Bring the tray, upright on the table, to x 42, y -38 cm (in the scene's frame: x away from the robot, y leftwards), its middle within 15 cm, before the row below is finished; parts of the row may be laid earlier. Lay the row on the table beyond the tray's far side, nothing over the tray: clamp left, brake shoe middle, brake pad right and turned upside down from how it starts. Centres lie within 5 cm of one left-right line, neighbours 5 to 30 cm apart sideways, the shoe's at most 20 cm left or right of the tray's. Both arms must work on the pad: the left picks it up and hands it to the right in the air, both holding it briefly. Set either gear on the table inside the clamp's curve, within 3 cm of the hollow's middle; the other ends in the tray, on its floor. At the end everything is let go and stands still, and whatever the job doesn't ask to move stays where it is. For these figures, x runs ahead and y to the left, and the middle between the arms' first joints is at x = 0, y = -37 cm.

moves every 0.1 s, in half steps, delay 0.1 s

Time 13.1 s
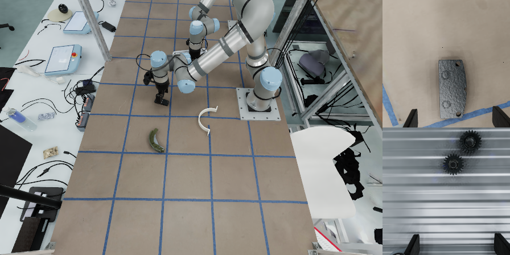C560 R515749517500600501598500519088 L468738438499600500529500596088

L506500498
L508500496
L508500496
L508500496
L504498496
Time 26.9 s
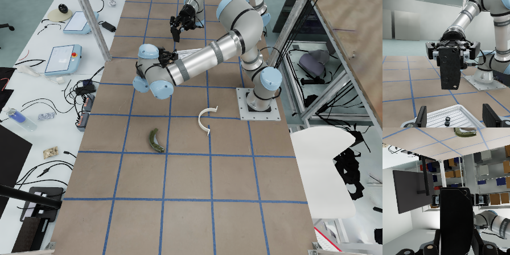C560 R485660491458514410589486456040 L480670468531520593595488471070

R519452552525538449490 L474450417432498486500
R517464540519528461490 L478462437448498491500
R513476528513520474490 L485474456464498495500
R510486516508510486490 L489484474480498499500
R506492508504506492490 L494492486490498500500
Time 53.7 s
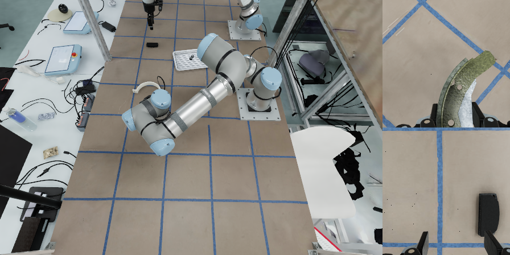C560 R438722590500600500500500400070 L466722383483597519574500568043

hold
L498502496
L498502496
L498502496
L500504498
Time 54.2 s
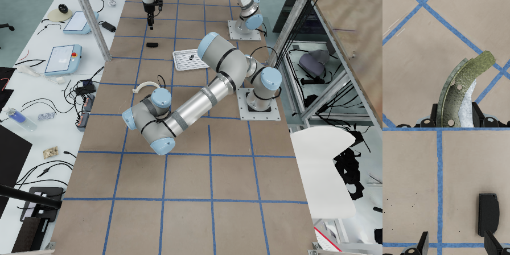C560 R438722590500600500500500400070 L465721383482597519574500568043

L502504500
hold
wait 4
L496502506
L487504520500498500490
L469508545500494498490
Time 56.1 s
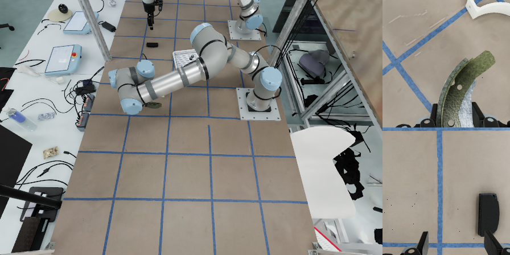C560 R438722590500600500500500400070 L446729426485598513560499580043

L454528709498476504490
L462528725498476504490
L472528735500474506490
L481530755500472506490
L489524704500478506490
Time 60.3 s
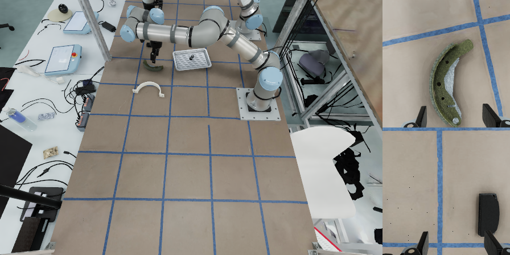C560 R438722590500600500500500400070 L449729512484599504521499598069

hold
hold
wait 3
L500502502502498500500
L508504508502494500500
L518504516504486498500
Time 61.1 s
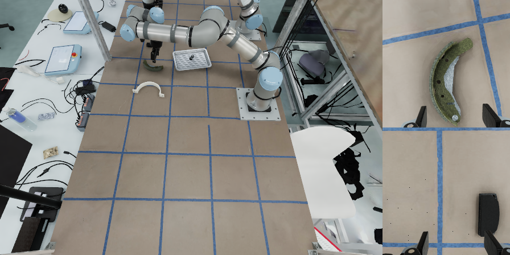C560 R438722590500600500500500400070 L450728512484599504520499598069

L531506527504478498500
L547508539506468496500
L561510548506460494500
L576512556506452492500
L590514562506444490500
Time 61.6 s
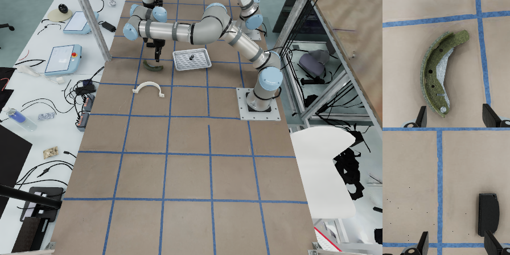C560 R438722590500600500500500400070 L455729517486599504508497600069

L602516565506438488500
L612518565506434488500
L622518565506430488500
L628520563504428488500
L634520558504426488500
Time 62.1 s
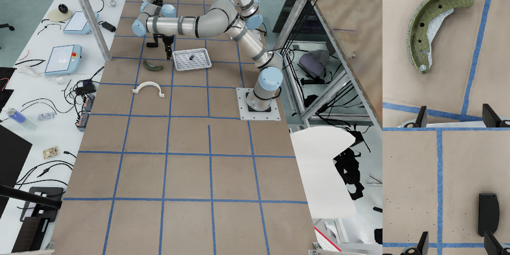C560 R438722590500600500500500400070 L471732526491600504476494597069

L635520554502426488500
L635518548502428488500
L633518540500430490500
L627516535500434490500
L619514529498440492500
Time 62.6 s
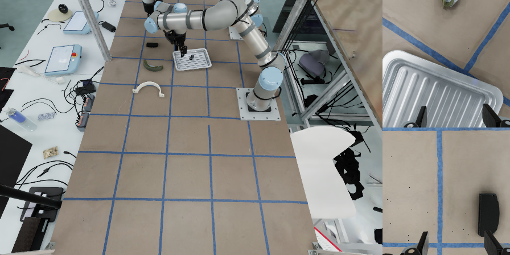C560 R438722590500600500500500400070 L491735534496600502441496581069

L607512523498446492500
L592510518498454494500
L574508512498464496500
L554506509498474496500
L534504505498482498500
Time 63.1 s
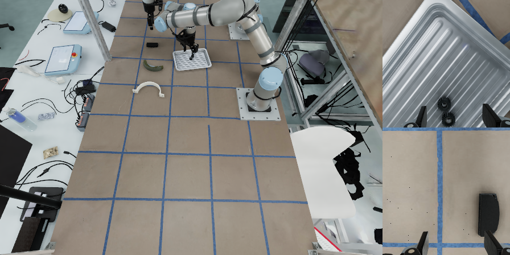C560 R438722590500600500500500400070 L506736537500600500422499562069

L518504504500490500500
L508502502
hold
hold
hold
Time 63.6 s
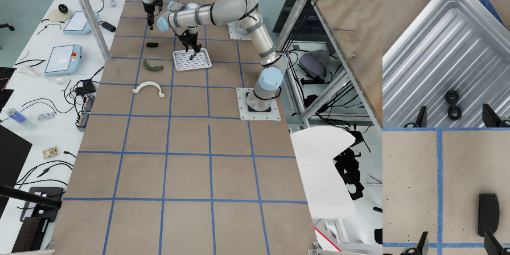C560 R438722590500600500500500400070 L510737538500600500418500558069

hold
hold
hold
L500512500500500500474
L500524500500500498474
L500536498500500498474
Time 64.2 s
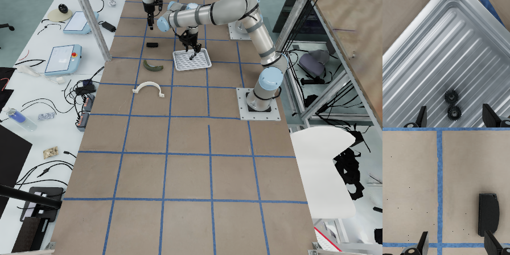C560 R438722590500600500500500400070 L510737538499600500418499557069

L500538498
L500542498498500498483
L500544496
L500548496
L500542496
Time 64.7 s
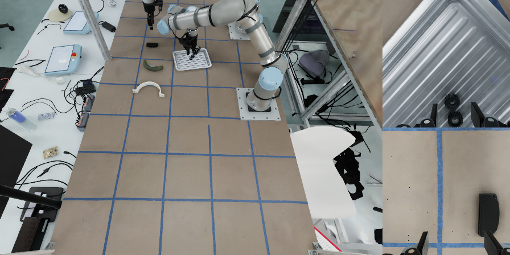C560 R438722590500600500500500400070 L510742538500600500418500557044

L500532498
L500522498
L500514498
L500508498
L500506498500500500460
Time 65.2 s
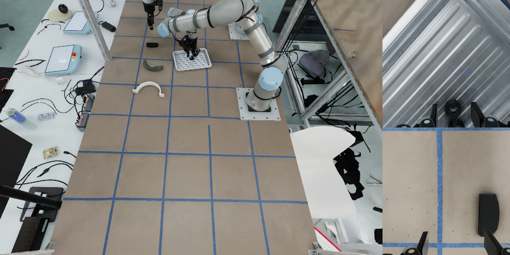C560 R438722590500600500500500400070 L509746538500600500418500557044

L500504498500500500460
L500502498500500500460
hold
L500500498500500500465
L500500498500500500479
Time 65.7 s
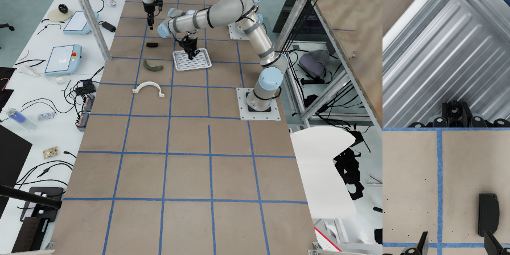C560 R438722590500600500500500400070 L510747538500600500418500557021

L500456500500500500479
L500412500500500500479
L483382480
L465364461
L467392463
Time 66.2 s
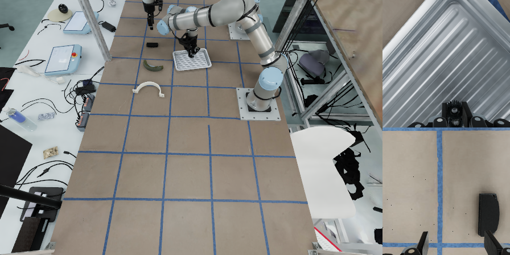C560 R438722590500600500500500400070 L509740537500600500418500557021

L473424469
L486454482
L492472490
L496484496
L498488498
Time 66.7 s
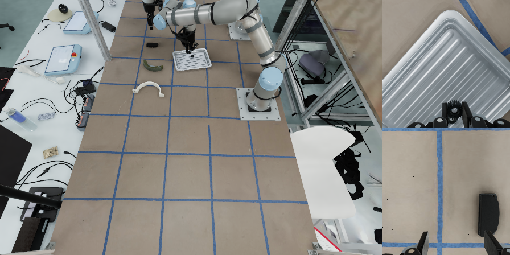C560 R438722590500600500500500400070 L505729533500600500418500557021

L500492500
L500494500
hold
hold
hold
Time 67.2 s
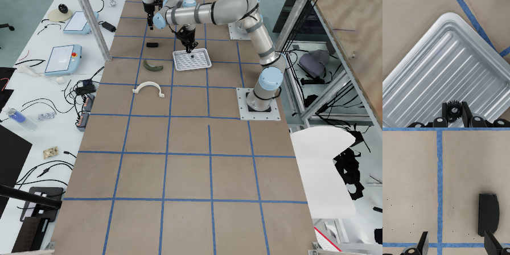C560 R438722590500600500500500400070 L505728533500600500418500557021

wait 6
L482504490
L431506462
L358512416
L286516352
L314514365
L281520308
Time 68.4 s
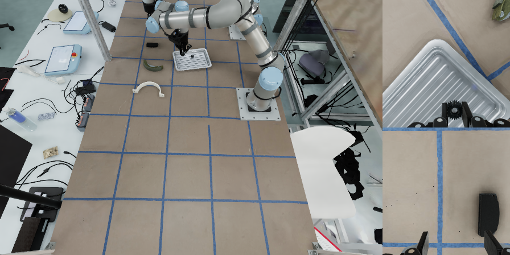C560 R438722590500600500500500400070 L491729524500600500418500557021

L340516348
L316524291
L364520336
L348526282
L389520329
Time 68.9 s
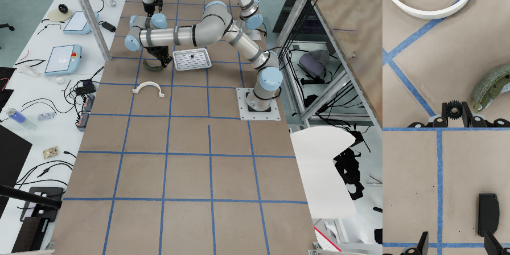C560 R438722590500600500500500400070 L465731501500600500418500557021

L386524291
L398526285
L419524306
L444518355
L470512409
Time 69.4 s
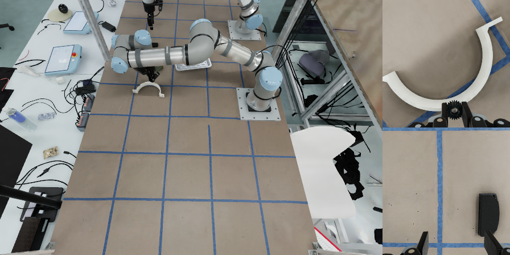C560 R438722590500600500500500400070 L446735469500600500418500557021

L485506450
L493502474
L498502488
L500500494
hold
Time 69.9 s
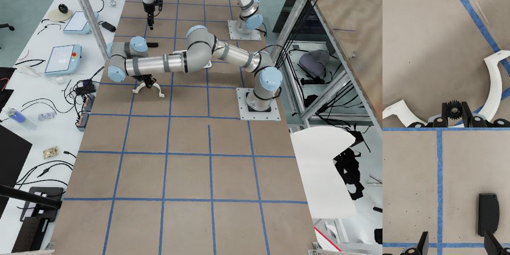C560 R438722590500600500500500400070 L443736460500600500418500557021

hold
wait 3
L500512502
L500524502
L500536504
L498546504
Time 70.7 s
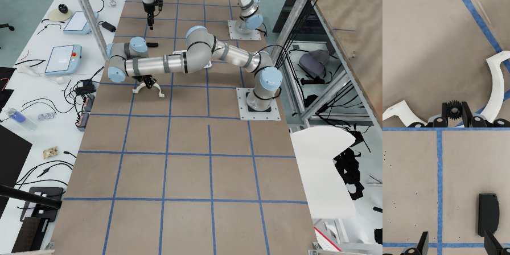C560 R438722590500600500500500400070 L444737460501600500418501557021

L498550504
L498552504
L498548504
L498536504
L498524502
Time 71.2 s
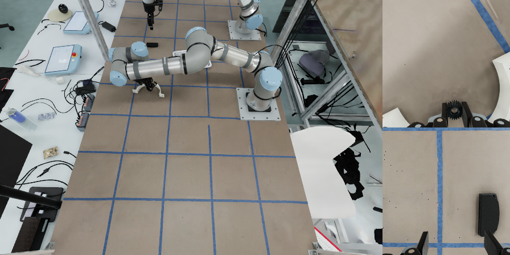C560 R438722590500600500500500400070 L444744460501600500418501558021

L498516502500500502527
L498508502500500502527
L498456502500500500527
L498404502500500500527
L498354500500500500526
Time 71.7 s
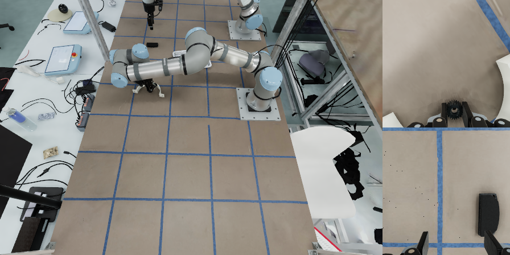C560 R438722590500600500500500400070 L443746460500600500418500558030

L500320500500500500509
L502352500
L502392500
L504434500
L502462500
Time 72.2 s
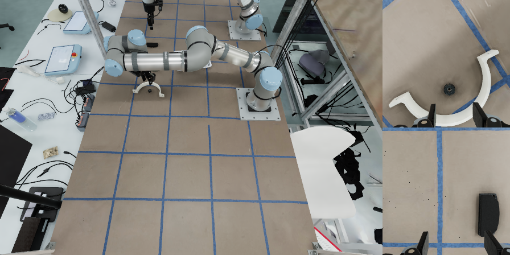C560 R438722590500600500500500400070 L443727460500600500418500558048

L502476500
L502484500
L502488500
L502492500
hold
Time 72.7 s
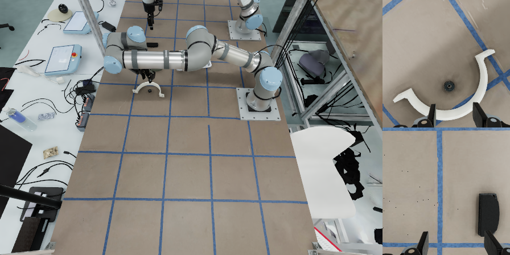C560 R438722590500600500500500400070 L443723461500600500418500558048

hold
hold
hold
L500504500
L500504500
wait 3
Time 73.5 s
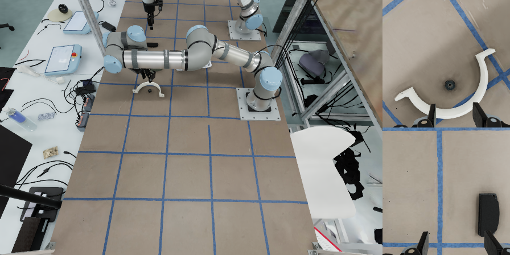C560 R438722590500600500500500400070 L444722461501600500418501558048

hold
hold
hold
hold
hold
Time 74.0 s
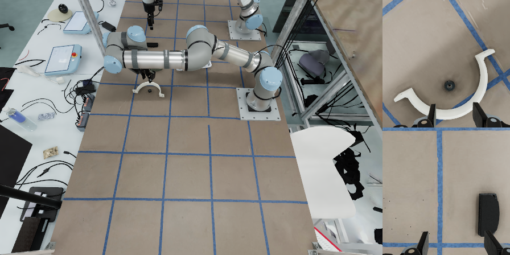C560 R438722590500600500500500400070 L443723461500600500418500558048

hold
hold
hold
hold
hold
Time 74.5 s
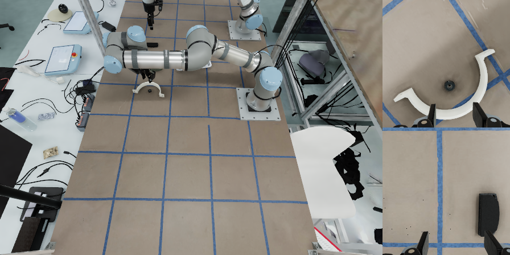C560 R438722590500600500500500400070 L443723461500600500418500558048

hold
hold
hold
hold
hold
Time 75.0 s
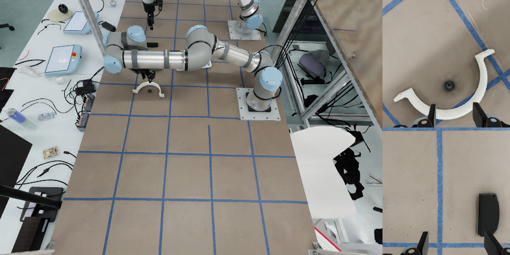C560 R438722590500600500500500400070 L443723461500600500418500558048

done
